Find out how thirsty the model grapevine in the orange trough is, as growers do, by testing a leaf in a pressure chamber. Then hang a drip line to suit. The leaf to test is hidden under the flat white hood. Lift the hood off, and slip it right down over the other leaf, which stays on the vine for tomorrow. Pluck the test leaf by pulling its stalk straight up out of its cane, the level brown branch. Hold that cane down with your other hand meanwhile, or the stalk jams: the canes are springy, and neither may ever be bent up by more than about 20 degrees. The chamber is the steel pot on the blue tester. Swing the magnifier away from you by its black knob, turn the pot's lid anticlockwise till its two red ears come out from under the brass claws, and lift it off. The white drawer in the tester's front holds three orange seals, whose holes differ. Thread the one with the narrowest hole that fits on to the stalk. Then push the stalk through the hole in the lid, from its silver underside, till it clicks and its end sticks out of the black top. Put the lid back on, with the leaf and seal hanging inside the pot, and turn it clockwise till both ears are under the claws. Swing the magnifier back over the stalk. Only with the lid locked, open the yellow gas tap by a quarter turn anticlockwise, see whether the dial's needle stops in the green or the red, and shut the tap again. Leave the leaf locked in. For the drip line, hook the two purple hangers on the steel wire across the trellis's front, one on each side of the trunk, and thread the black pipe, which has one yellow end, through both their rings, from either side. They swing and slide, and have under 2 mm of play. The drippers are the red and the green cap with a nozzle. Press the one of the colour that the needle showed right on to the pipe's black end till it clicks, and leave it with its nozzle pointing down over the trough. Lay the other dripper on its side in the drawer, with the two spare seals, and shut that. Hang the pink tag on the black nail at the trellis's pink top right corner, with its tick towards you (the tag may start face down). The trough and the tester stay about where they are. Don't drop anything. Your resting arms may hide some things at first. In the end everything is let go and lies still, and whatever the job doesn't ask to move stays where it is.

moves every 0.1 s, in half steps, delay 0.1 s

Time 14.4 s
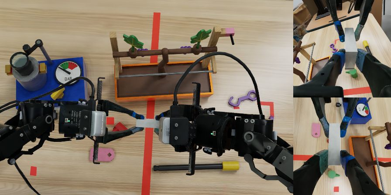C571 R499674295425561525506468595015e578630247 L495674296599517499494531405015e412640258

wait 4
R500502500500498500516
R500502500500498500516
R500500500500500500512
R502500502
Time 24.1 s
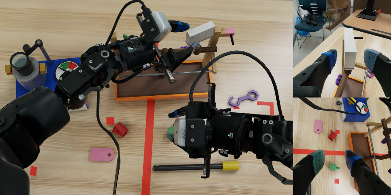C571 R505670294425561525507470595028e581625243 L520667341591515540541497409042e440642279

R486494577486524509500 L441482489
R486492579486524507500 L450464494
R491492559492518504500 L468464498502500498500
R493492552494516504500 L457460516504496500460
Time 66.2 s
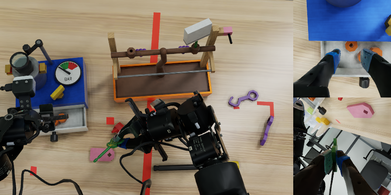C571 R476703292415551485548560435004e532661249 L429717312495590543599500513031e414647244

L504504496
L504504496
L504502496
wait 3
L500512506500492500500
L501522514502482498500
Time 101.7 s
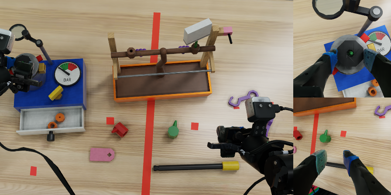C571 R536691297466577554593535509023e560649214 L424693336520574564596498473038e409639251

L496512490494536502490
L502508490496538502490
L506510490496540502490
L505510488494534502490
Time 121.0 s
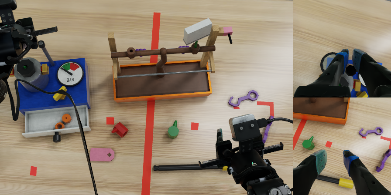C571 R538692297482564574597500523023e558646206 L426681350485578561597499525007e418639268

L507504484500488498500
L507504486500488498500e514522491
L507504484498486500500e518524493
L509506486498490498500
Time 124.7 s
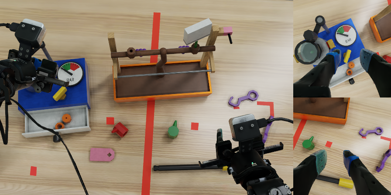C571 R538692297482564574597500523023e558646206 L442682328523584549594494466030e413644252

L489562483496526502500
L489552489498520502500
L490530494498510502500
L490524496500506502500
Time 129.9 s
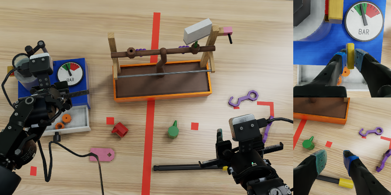C571 R538692297482564574597500523023e558646206 L442708324496586551597492522011e424655249

L496504494498462500490e552528491
L498502496500462498490
L498500500500462498490
L498500498500460498490
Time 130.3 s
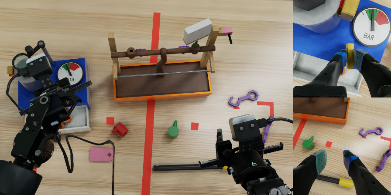C571 R538692297482564574597500523023e558646206 L442708324482586548589493546011e435659248

L500502498502460496490
L500502496502462496490
L498502496500462498490
L500504496498476498490
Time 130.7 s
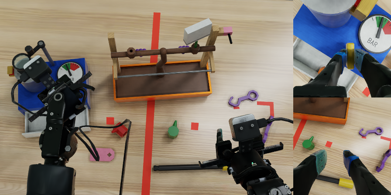C571 R538692297482564574597500523023e558646206 L441708324470586542574492567011e453663248

L502504498500490498490
L504502498
hold
hold
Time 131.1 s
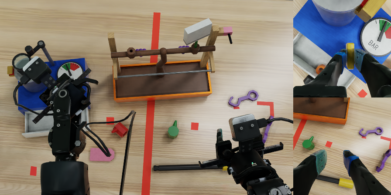C571 R538692297482564574597500523023e558646206 L441708324467586540568492572011e459662249

hold
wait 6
L500502500500516500490
L500502498498532500490
L506502500498542498490
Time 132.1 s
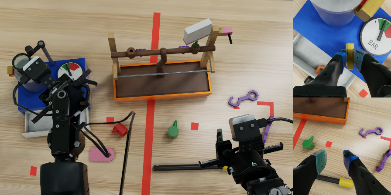C571 R538692297482564574597500523023e558646206 L441708324470586542572492569011e458662249

L504500500500540500490
L504500498500540500490
L504502498500538500490
L504502498500538500490
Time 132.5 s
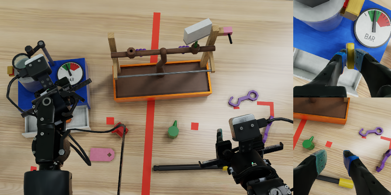C571 R538692297482564574597500523023e558646206 L442708324484586548589491545011e451663246

L504502496498538500490e447496491
L502504496498538502490e448494493
L502504496498538502490
L500502498500538502490
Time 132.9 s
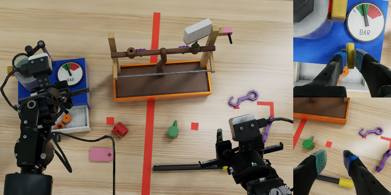C571 R538692297482564574597500523023e558646206 L442708324497586551598491520011e442663244

L500500502500538502490
L500500500500538502490
L500500498500538502490
L500502496498538502490
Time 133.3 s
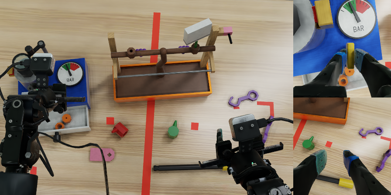C571 R538692297482564574597500523023e558646206 L442708324511585551599491493011e436661245

L498502496498538502490
L498502496498538502490
L498502496498538502490
L498502496498538502490
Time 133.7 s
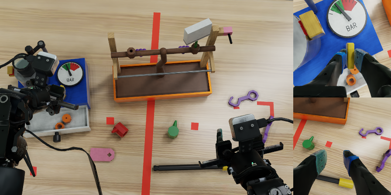C571 R538692297482564574597500523023e558646206 L443708324525585546594491467011e431659247

L498502496498538504490
L498502496498538504490
L498502496498540502490e461470528
L496502498498524502520e469476518
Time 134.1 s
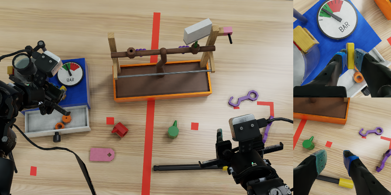C571 R538692297482564574597500523023e558646206 L443708324536585538582491443011e427656251

L496504498498508502520
L498502498500502502514
L498502498
L496502498
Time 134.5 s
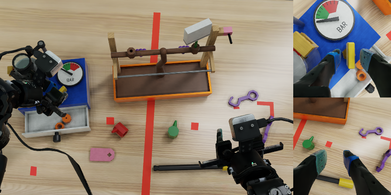C571 R538692297482564574597500523023e558646206 L443708324538585535578491438030e424653253

L496502498
hold
hold
hold
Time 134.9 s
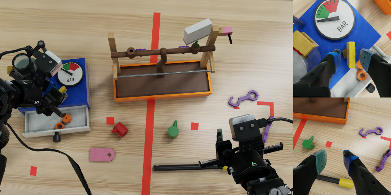C571 R538692297482564574597500523023e558646206 L443708324538585535578491438030e423653252

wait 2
L493476486498500504500
L489452475496500506500
L519458473492502510517
L551476473489506515517e494494502
L569484477490508510508e501496512
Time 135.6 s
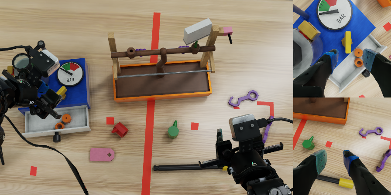C571 R538692297482564574597500523023e558646206 L442702319531590531578494438041e421652250

L565498477491508512500
L565508477491504514500
L573518470489504513500
L547508484494504506500
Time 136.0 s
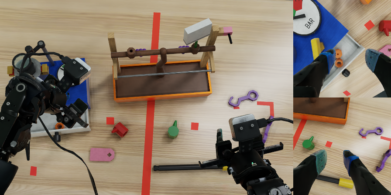C571 R538692297482564574597500523023e558646206 L455703313523595521576496435046e424653252

L541512486496502506500
L549522480493500512500e521506517
L565526471488504509500e527506523
L541516482492504506500
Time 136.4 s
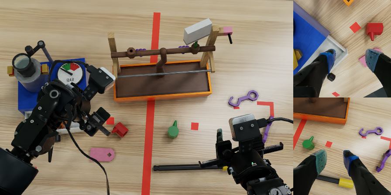C571 R538692297482564574597500523023e558646206 L465707308516597516575498434046e429656254

L527516489496500506500
L526518491498498506500
L529518489
L524516491496500502500e509498512
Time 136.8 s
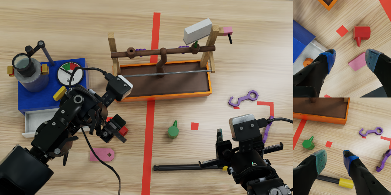C571 R538692297482564574597500523023e558646206 L471711306513598514575500434046e433657256

L518514491e505496514
L514510497
L512508497498498502500
L516506497
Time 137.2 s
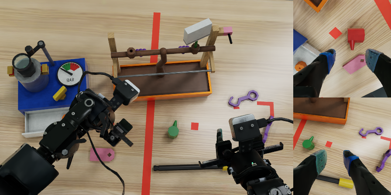C571 R538692297482564574597500523023e558646206 L474713304511599512575499434046e434657257

L516506497
L512508497498500502500
L508506498e499494512
L504500502e495492512
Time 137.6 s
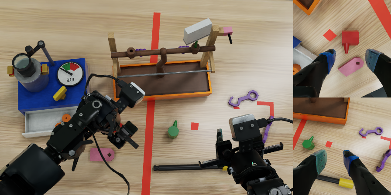C571 R538692297482564574597500523023e558646206 L477715303510599510575499434046e436657258

L502496504
L496498504
hold
hold
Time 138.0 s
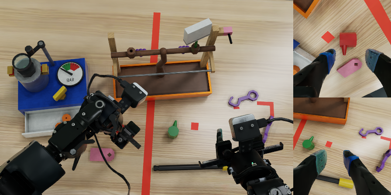C571 R538692297482564574597500523023e558646206 L477715303510599511575499433046e436657259

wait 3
L502522502
L502544504
L502546500
L506538500
L504522500500502500460
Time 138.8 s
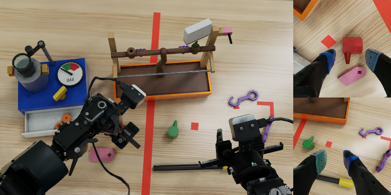C571 R538692297482564574597500523023e558646206 L477722304510599511576499435046e438657259

L502506500500502500460
L504500502500502500470
L504500502500500500471
L504500500500500500471
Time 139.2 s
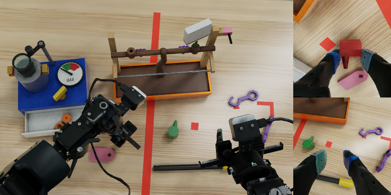C571 R538692297482564574597500523023e558646206 L477724304510599510575499434030e439657260

L504500500500502500471
L498472500502500500490
L492444500502496500490
L482444503508490496490
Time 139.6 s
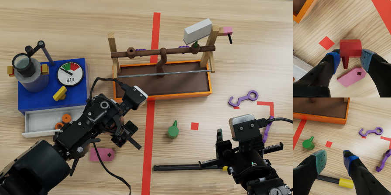C571 R538692297482564574597500523023e558646206 L477720304509599510575500434030e438657259

L466458506512482495490
L450472502514476493490
L446476505518472491490
L440482507520470493490
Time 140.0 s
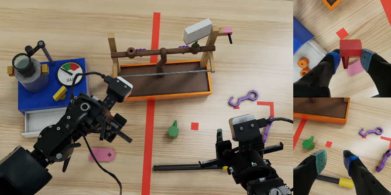C571 R538692297482564574597500523023e558646206 L470712306511597522583503445030e430656255

L444486505518472493490
L440490503518472493490
L438494503518470493490
L436502499518470493490
